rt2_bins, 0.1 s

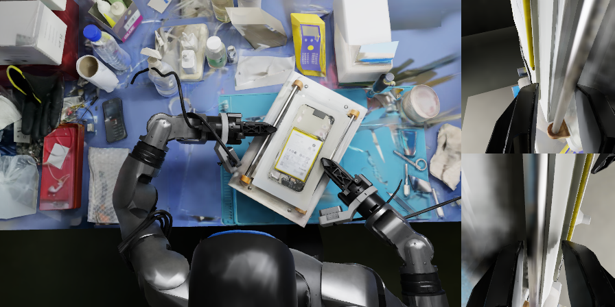R 198 -147 119, 73 60 -33, 19 29 94, 23. L 271 -35 124, -1 -95 -30, 16 30 -94, 23. Camera 145 -12 847, 11 8 -99, -3 -100 -8

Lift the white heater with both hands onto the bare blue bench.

0 128 128 128 128 128 128 194 129 128 128 129 127 129 195
